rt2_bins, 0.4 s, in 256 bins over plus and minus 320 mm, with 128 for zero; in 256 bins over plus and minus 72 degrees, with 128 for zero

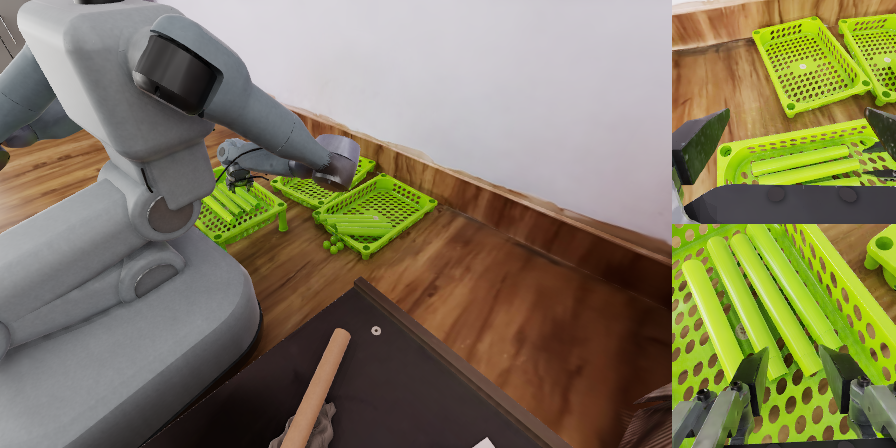R 280 184 167, 27 51 -82, 86 -52 -4, 42. L 304 325 381, 79 -23 -57, -28 -96 -1, 101. Camera -249 -723 866, 58 49 -66, 64 -77 0

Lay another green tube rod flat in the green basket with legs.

0 140 110 126 121 130 102 149 128 128 128 128 128 128 0
